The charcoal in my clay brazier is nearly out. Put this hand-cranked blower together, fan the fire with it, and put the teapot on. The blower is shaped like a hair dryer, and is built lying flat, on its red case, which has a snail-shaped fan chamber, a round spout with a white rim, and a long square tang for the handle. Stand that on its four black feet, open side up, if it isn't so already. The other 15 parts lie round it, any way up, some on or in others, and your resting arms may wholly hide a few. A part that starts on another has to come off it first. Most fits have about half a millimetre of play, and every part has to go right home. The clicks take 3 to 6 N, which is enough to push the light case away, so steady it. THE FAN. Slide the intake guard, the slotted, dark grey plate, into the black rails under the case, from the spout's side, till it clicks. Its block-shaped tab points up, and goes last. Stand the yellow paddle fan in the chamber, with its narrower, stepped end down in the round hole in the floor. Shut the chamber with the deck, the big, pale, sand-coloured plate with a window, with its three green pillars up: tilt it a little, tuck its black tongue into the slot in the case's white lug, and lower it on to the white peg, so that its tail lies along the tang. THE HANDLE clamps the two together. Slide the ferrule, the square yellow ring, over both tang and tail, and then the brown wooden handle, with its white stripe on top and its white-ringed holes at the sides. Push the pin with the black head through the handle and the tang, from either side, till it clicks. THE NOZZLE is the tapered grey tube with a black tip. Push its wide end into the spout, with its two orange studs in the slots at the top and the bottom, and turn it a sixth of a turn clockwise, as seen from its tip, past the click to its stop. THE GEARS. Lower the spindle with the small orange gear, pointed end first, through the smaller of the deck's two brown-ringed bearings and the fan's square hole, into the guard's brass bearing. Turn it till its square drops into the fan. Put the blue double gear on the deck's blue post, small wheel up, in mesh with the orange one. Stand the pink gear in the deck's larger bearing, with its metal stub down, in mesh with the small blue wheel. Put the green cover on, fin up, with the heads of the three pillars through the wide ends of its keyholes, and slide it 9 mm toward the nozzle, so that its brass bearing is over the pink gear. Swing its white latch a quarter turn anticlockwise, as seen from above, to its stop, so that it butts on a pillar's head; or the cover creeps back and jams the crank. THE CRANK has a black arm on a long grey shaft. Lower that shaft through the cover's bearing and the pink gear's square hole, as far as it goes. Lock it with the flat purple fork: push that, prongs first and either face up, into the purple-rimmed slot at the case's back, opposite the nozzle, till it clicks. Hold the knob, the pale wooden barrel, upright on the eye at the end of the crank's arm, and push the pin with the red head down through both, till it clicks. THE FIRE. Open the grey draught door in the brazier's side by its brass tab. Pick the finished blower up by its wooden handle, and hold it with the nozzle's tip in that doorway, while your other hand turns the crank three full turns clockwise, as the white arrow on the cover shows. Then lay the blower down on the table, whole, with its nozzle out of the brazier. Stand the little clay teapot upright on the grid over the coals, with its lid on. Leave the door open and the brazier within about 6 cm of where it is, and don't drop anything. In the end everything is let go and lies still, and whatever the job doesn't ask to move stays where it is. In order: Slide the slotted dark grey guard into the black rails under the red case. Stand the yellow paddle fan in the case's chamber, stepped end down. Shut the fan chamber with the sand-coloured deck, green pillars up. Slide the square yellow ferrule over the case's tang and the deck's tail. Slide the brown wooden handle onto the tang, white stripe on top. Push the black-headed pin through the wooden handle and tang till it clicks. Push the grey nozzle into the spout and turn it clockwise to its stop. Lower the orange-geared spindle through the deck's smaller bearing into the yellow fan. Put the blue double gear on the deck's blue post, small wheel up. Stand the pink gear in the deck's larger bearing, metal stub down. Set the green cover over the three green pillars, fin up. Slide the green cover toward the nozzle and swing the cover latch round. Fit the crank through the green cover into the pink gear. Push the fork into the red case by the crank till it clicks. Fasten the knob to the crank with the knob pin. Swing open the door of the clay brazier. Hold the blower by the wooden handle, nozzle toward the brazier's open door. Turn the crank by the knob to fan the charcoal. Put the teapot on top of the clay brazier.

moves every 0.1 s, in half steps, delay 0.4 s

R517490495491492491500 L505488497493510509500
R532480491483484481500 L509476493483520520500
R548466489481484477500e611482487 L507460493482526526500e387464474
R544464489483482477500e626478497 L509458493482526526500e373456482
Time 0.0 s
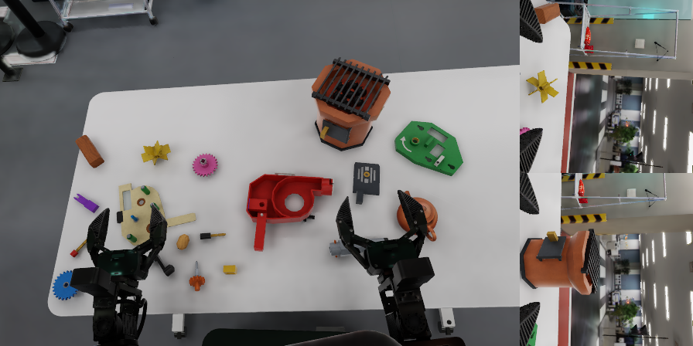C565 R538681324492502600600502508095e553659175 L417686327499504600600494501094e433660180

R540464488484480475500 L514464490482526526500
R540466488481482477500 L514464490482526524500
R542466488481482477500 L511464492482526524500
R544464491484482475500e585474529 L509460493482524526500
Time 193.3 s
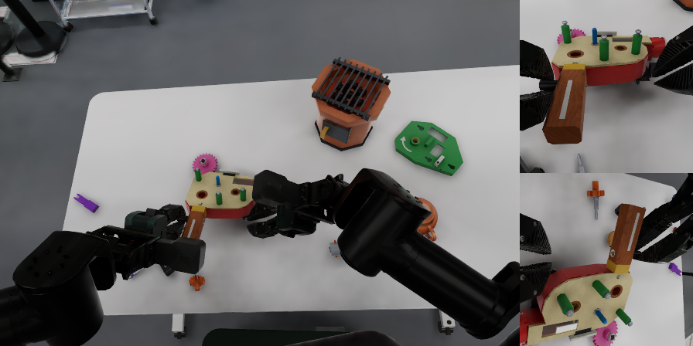C565 R475702312433573511514498599010e576651246 L441697315517586549481551416012e370606240

R486514500
R490512500
R488510498
R490512500
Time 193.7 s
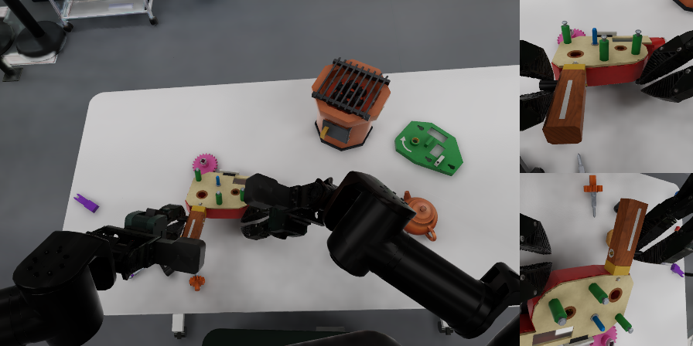C565 R472705312433573511513498599010e572652246 L441697315517586549481551416012e370606240

R490512500
R494508499
R498504500e505494507
Re505494507
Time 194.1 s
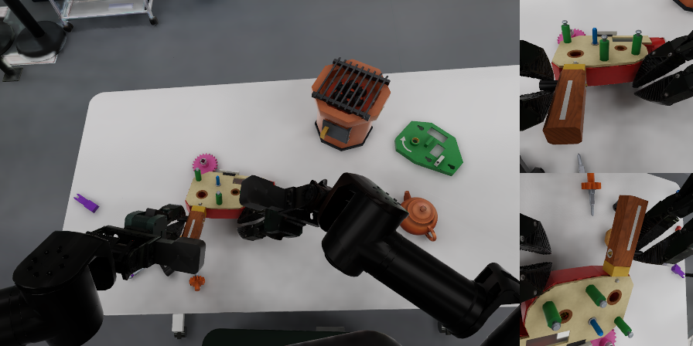C565 R470707312433573510513498599010e571653246 L441697315517586549481551416012e370606240

hold
hold
hold
R515488494
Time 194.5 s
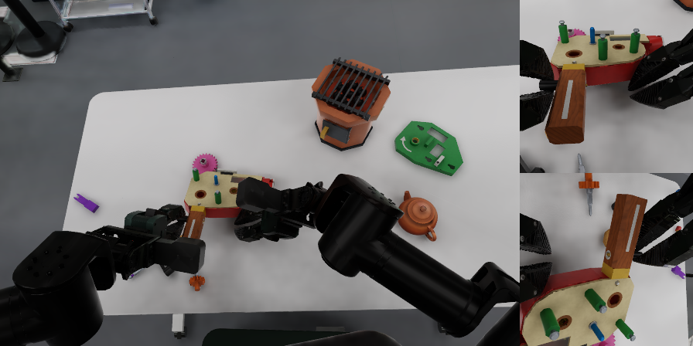C565 R468708312433573510513498599010e570653247 L441697315517586549481551416012e370606240

R528472486
R533464483
R533464483
R545466481499504504500 L520500499490500498490
R556464480499508506500 L539500498482500499490
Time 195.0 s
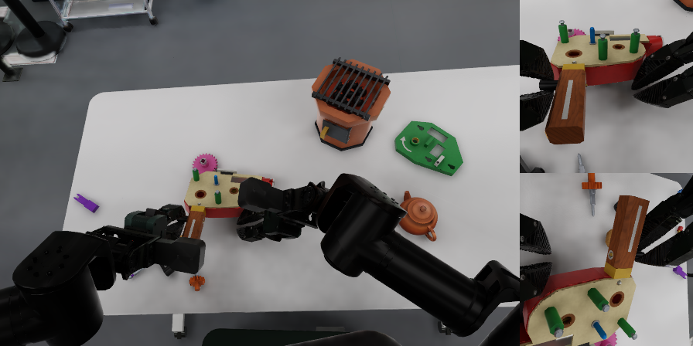C565 R472706311433574511513498599010e573652246 L441697315517586549481551416012e370606240

R564470481501510504500 L540496504480500501490
R566472482501508504500 L526498502480498501490
R562478481499508504500 L516498502482498501490
R563480485501510504534 L516500500482498501490
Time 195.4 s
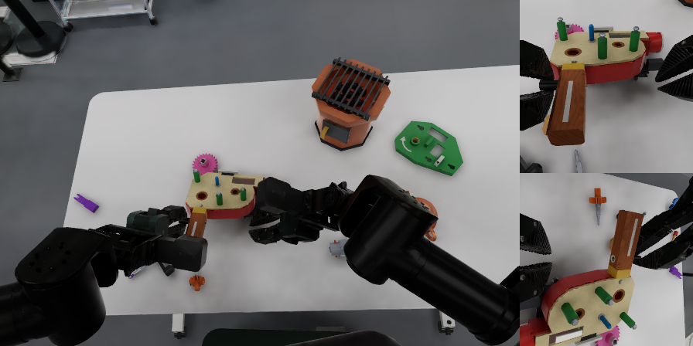C565 R481699308432573512516498599010e582651242 L445697314517589542481545413012e372607244

R565478484501510504534 L518502499480498501490
R563482483499508504527 L516504498482498499490
R563480485501508504511 L514504498482494499490
R567480484501510504500 L515506494480492499490
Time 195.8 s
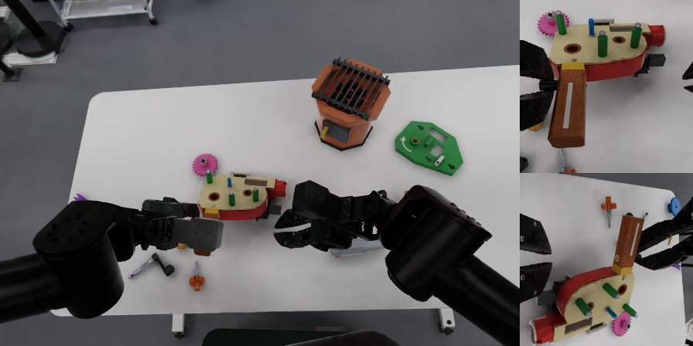C565 R493694305431571517522498598016e592649233 L450697313516594529482532407012e376608252

R565482484501510504500 L517504495484492500490
R563482483499510504500 L513506492484488500490
R567482484499510504500 L516508488484486500490
R565482486502508502500 L516510488486486500490
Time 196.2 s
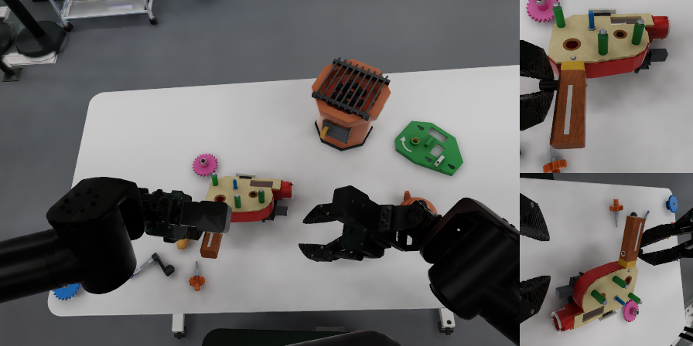C565 R507691301431569521528498596042e601646222 L453698312516597515485518403012e380608257

R567482484502508502500 L517512484488484500490
R567480484501510504500 L517512482488482498490
R567484486500510502500 L517512484490484498490
R567484484500510502500 L515512484494482499490
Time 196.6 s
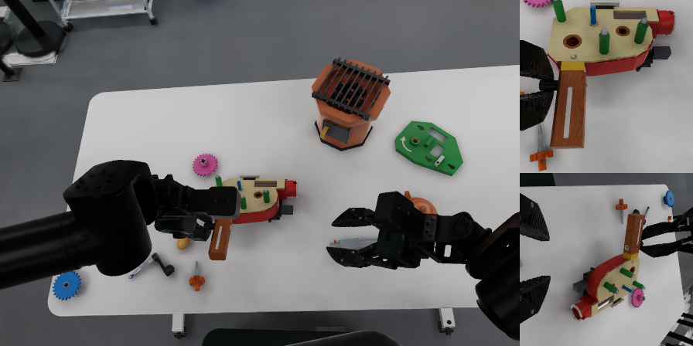C565 R519687298430567526534499594042e608640211 L456699310515599507493508401012e385611262

R569482482499510504500 L517512482496478499490
R566484482499510504500 L517512480496480497490
R565484484500510502500 L519512481498480498490
R568482482501510504500 L517512480498478500490
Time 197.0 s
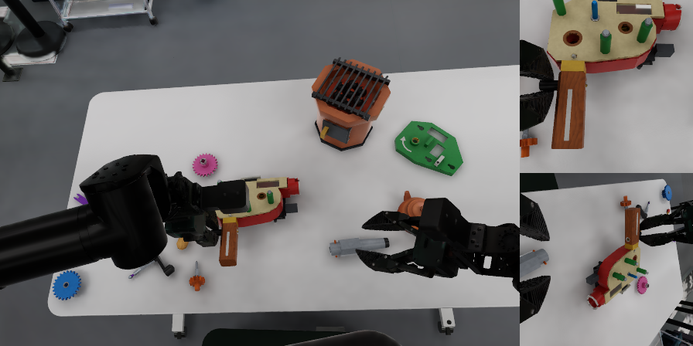C565 R532683296431565531539499592042e613634200 L459701307515599503506502400012e389615264

R565482484501510504500 L517510478498480500490e520530501
R540492490500506502500 L520512475498476498490e516502515
R514498498 L517510482500470500490
L521510485500466500490
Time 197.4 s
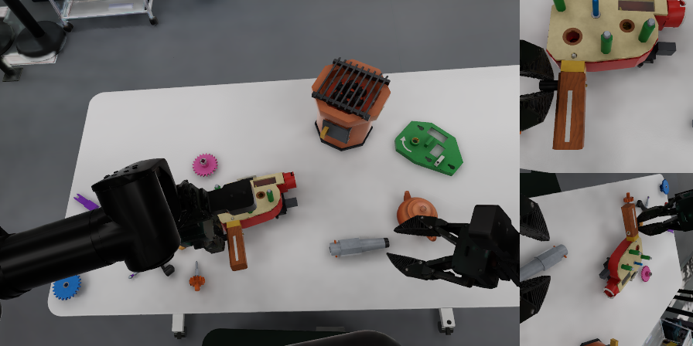C565 R545679292431563535545499589042e614630190 L462703303515599504521501402012e392622264

L523510481500464500490
L524514475498462500490
L525516471496462499490
L523518471496462499490e493486505
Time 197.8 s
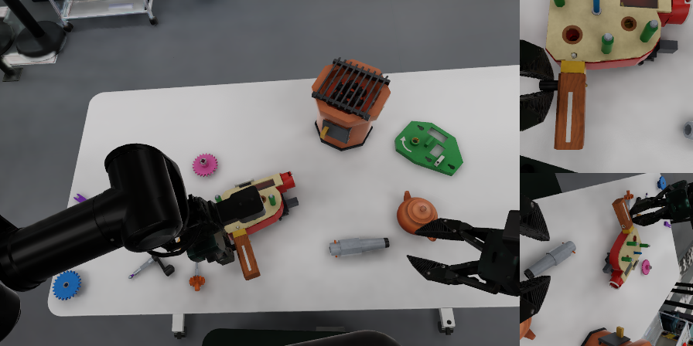C565 R550679291431563537547500588042e613629184 L466705299515599506533501406012e395625265

L519520471496466501490e489478506
L514514472499472504490
L523512471498472502490
L527510468496472499490
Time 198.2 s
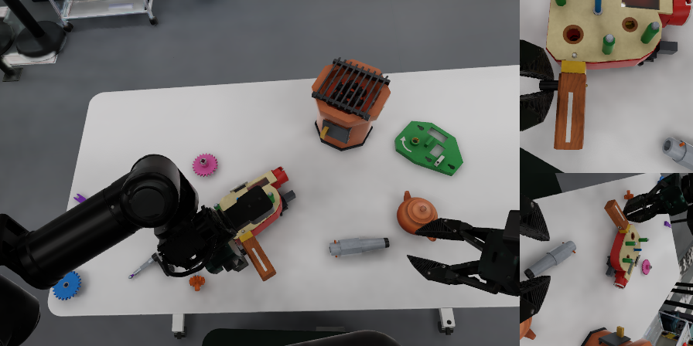C565 R550679291431563537547500588042e613629184 L473707295515598510558499419013e398629265

L529508470496476499490
L524506473496484499490
L523504479498490500490
L519504485498494500490e508494511
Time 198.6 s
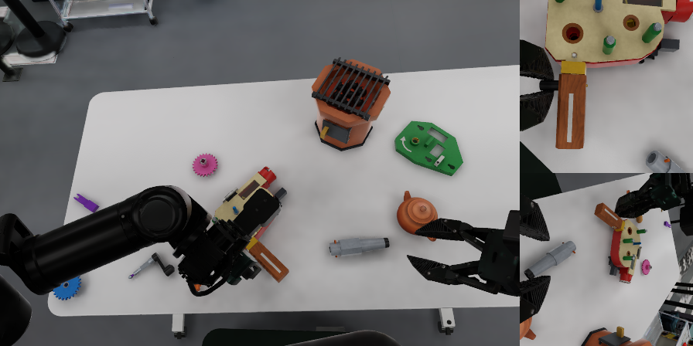C565 R550679291431563537547500588042e613629184 L477709291511599513575501433013e398629265

L519504485498496500490e508488515
L514502488498496502490
L516502490498496502490
L516502490498496500490
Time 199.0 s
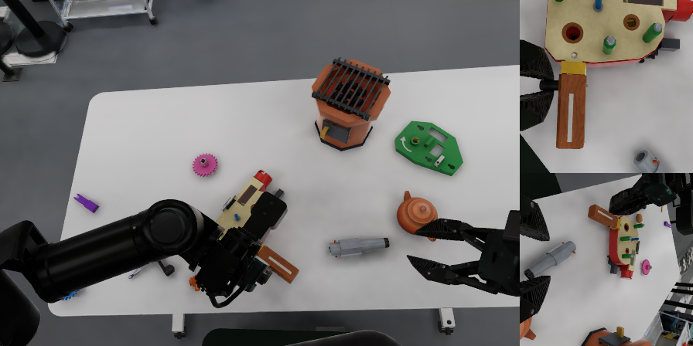C565 R550679291431563537547500588042e613629184 L481709288510599514581500441013e399631264

L511504492
L505504491e501488508
L503504492e499486508
L499500494
